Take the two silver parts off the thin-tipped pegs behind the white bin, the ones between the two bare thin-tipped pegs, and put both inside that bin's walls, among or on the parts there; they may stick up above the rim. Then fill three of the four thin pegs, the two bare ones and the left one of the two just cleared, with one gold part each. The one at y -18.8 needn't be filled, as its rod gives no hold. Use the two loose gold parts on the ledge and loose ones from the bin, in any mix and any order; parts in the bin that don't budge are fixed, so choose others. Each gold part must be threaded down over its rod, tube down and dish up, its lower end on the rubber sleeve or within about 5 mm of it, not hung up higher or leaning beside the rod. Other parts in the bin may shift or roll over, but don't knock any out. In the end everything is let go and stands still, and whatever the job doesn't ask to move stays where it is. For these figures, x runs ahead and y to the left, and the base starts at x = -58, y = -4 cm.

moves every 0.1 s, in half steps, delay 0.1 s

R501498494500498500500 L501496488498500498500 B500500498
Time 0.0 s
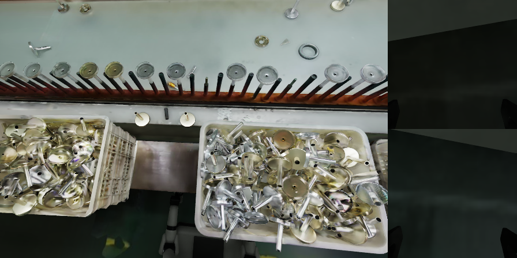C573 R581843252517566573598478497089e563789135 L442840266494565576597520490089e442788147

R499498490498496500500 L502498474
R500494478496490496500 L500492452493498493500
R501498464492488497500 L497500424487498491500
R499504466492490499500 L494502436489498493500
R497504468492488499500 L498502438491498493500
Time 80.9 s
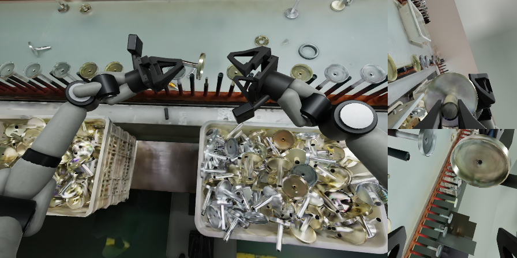C573 R517588320429525566473404506082e593566214 L485585324594487532498405469013e407577232

R472480500499504524500 L497484516500496492490
R470484500499502518500 L498488508e508510502
R474488505499504516500 L500492502
R468486504499502516500 L502494500
R470490498499500514500 L506502496
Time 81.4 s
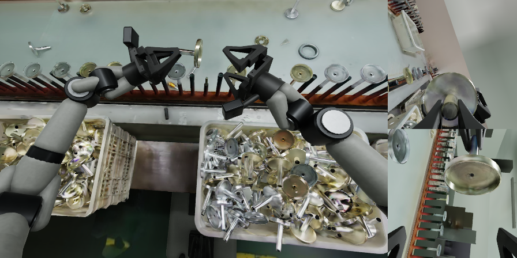C573 R511585321430512570490401507082e591572214 L484582328592483535494405468013e409578233

R478488499499502512500 L506500496
R482490499499500510500 L504498498
R482492499499500510500
R484492501499500510500
R482494501499502510500
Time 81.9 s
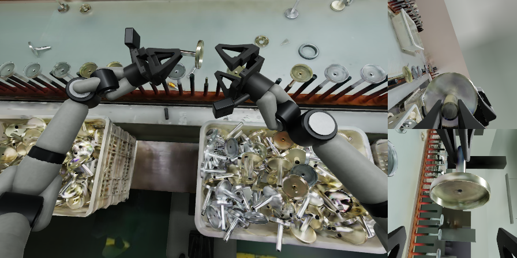C573 R506583322430507571497400507082e588576216 L485582327592483535494405469013e409579233

R486494501498500508500
R492496498
R498496498
hold
hold
R494496502
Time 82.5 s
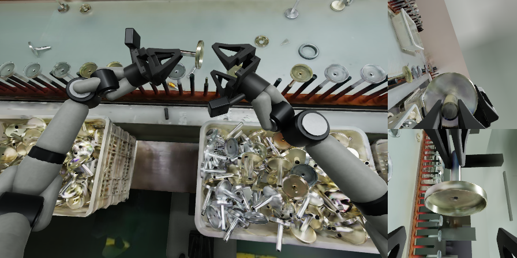C573 R504583322430504571501400507082e587578216 L485582327592483535494405469013e409579233

R488496505
R476496509
R473498510500498500500
R475498509
R484500507
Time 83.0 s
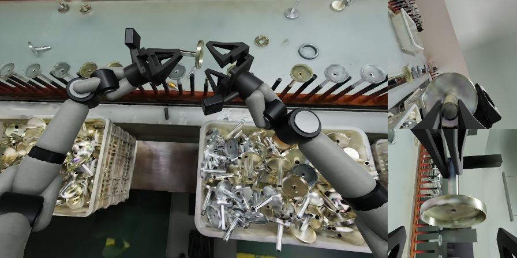C573 R500582323429503571504400508082e584580218 L485582327592483534494405469013e409579233

R486500505
R488500507500500498500
R486500507
R486502505
R486502505
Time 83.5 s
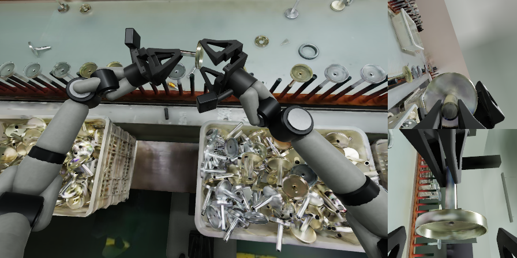C573 R497582324429502570504400507082e582581220 L485582327592483534494405469013e409579233

R490502505
R494502502500500498462
R498500502500500498462
R498502502500500498475
R498502502500500498483
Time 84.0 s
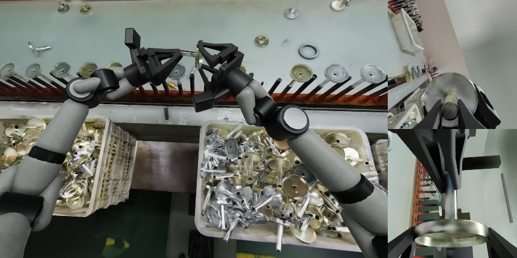C573 R496582325429502570505400507063e581582221 L485582327592483535494405469013e409579233

R500502500500500498483
R500500500500500496483
hold
hold
hold
hold
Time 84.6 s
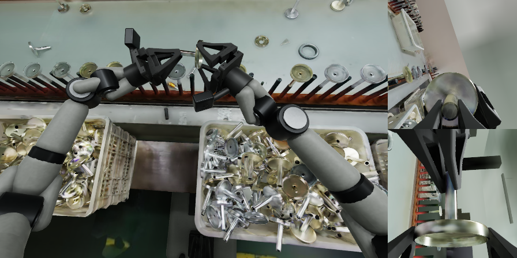C573 R496582325429502570504400507063e581582221 L485582327592483535494405469013e409579233

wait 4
L500498500500500500526
L500498498500500500526
L500498500500500500521
R500496500
R500496500 L496502502
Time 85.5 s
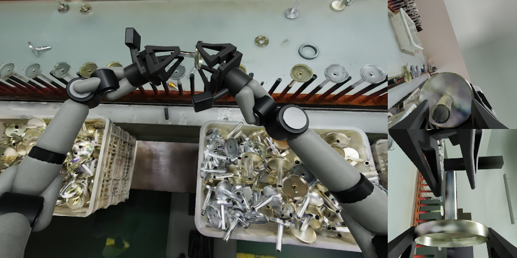C573 R495582325429504570502400508063e581581221 L485582327592482534493405469036e409579233

R500496500
R500496500
R514496497 L486500503
R528496494 L472500506
R538500494500498492490 L454498505504500508500
R540498494501496484490 L436498502507498516500
R524502499501494474490 L436496494511498525500
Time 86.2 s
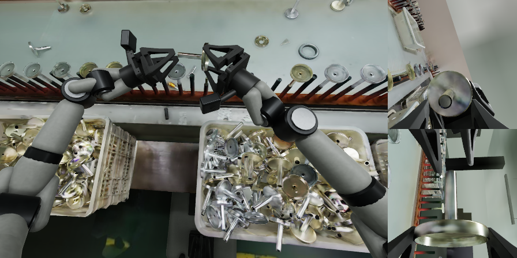C573 R500584324429506570499400508063e584579220 L480583327593485534496405469036e407577233

R508500506502492466490 L443496485516498531500
R499500510504490462490 L453496479516498533500
R499506510504490460490 L451498479516498533500
R498512508502490460490 L447502481516496535500
R498508508504490460490 L447508481516496535500
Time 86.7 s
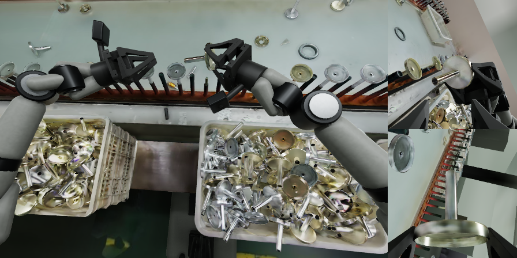C573 R502585325428526565470405505063e586570222 L468582323594505534520412457036e398568227

R499506510504492460490 L449504481516496535500e468466464
R496506508504492460490 L449504481516496535500
R496506508502490462490 L451506481514496535500
R499506510502490462490 L453510481514496533500
R499506510504492460490 L463504486511496525500
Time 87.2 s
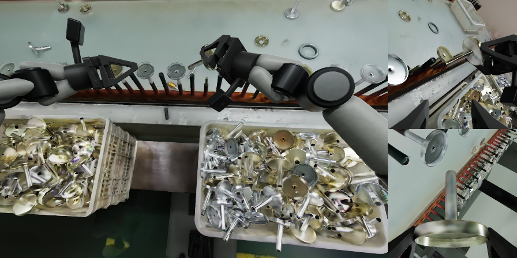C573 R502588327436548560440420499063e585563227 L456583319588526539545428447036e391559219

R496504508504492460490 L475504489507498518500
R496504508504490462490 L488506495502500508500
R501504510504490462490 L494502500
R501506510504492460490
R499504510504492460490
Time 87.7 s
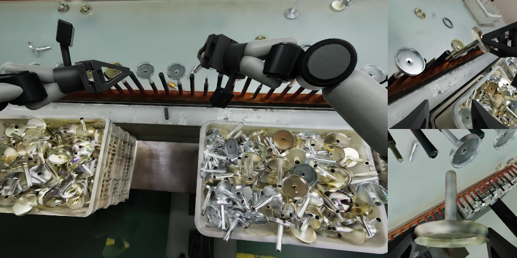C573 R502590329451566557417445492063e581556233 L452584317585534541552435445036e388554216

R497502510504490462490
R497504510502490462490
R499506510502492462490
R497506510504492462490
R497516516504492466490
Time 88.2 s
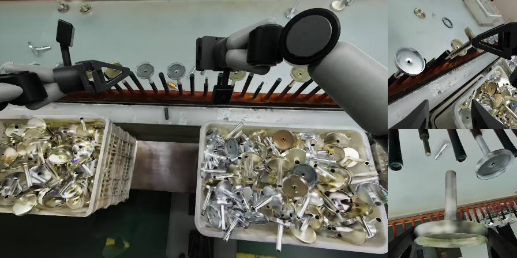C573 R502593331470578555405474485063e574550239 L452584317585534541552435444036e388554216

R497526518502494472490
R499524512501496482490
R498522506501498490490
R500518508502500494490
R500518508
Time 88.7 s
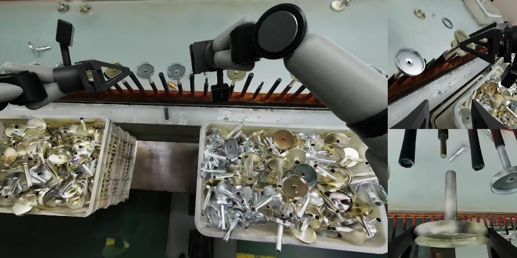C573 R502597334481581556402491480063e568549243 L452584317585534541552435444036e388554216

R500520504500500496490
R500518504
R498514502500498498490
R498512502
R498514502
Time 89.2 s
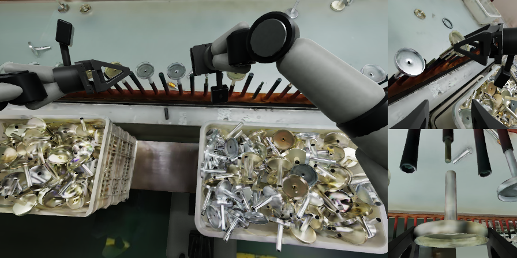C573 R502601335483581556402494480063e566551244 L452584317585534541552435444036e388554216

R498512502
R500508500
hold
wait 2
R500506500
R500512502
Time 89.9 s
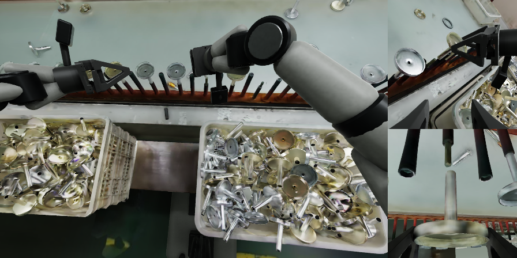C573 R502603336483581556402494480063e566552244 L452584317585534541552435444036e388554216

R502518502
R502518502
R502514502
R500512502
R500514502
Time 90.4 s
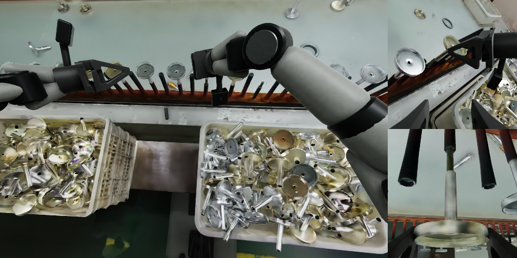C573 R502606336483581556402494479063e565553244 L452584317585534541552435444036e388554216

R500514502
R500516500
R498510498
R500506498
hold
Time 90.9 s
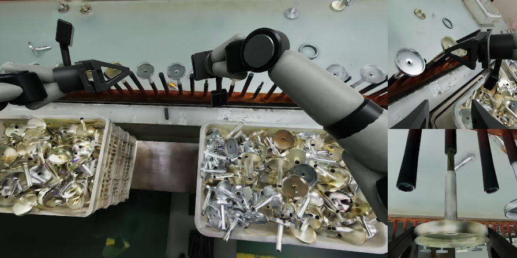C573 R502608337484581556402494480063e565554245 L452584317585534541552435444036e388554216

R500504498
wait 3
R498506498
R498512498
R498522500
R496530500
R496528500
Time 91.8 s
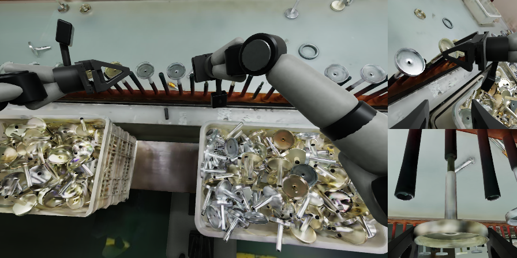C573 R502611337483581556402494480063e564556245 L452584317585534541552435444036e388554216

R496524500
R496514500
R498510500
R498502500500500500514
R498502498500500500511
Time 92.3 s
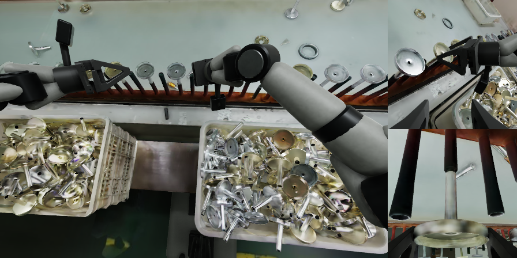C573 R502616337484581556402494480063e564558245 L452584317585534541552435444036e388554216

R498500498500500500509
R500496502
R500492504
R500492504
R500482502
R500474500
R505454490500500500515
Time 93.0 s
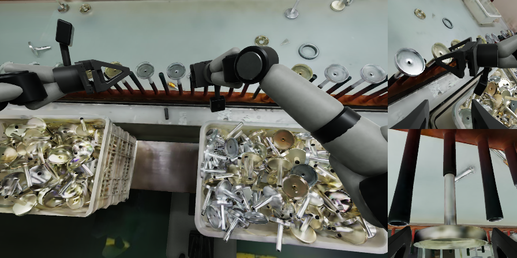C573 R501616336483582555402494480073e564558244 L452584317585534541552435444036e388554216

R515434483500500500515
R536438472500500498509
R552450463
R550468463
R548478467
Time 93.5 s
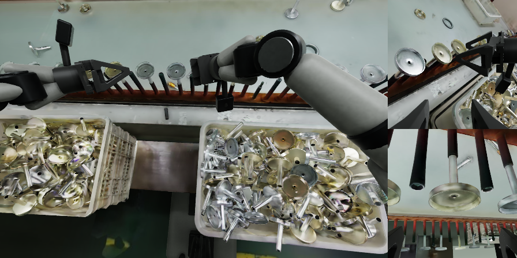C573 R506603330482581556403494478087e572551240 L452584317585534541552435444036e388554216

R540482470
R532482470
R527486476
R521490481
R517494485
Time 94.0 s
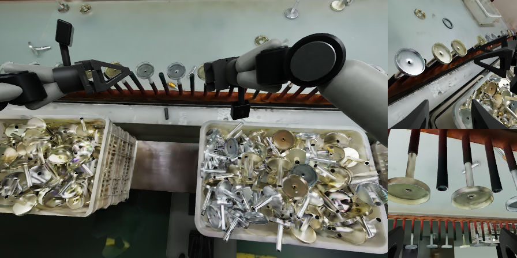C573 R514600323483581556402494479087e580547234 L452584317585534541552435444036e388554216

R513494487
R511494487
R509492485
R509492487
R509494487
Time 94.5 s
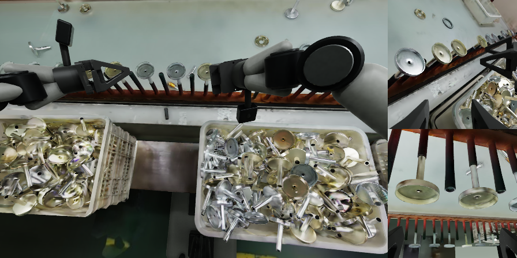C573 R517598321484581556402495479087e582545231 L452584317585534541552435444036e388554216

R504496492
R500498494
R498498496
R498498496
R498498496
R496498496
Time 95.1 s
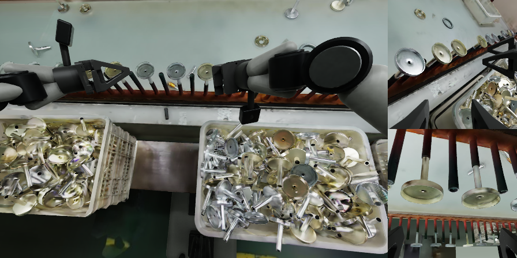C573 R518598320484581556402495479087e583544230 L452584317585534541552435444036e388554216

R498498496
hold
hold
hold
hold
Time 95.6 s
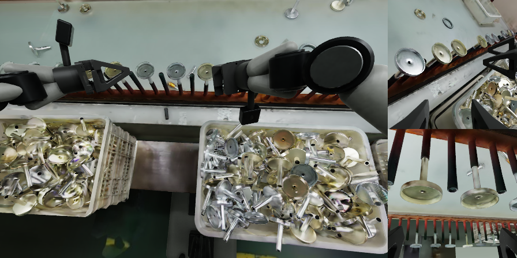C573 R518598320484582556402495479087e583544230 L452584317585534541552435444036e388554216

hold
hold
hold
hold
hold
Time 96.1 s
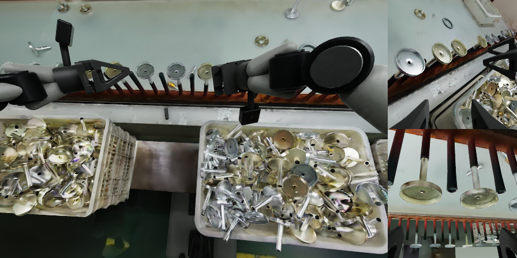C573 R518598319484582556402495479087e583544230 L452584317585534541552435444036e388554216

hold
hold
hold
hold
hold
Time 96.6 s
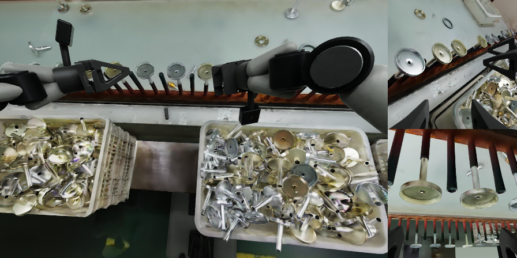C573 R518598319484582556402495479087e583544230 L452584317585534541552435444036e388554216

done
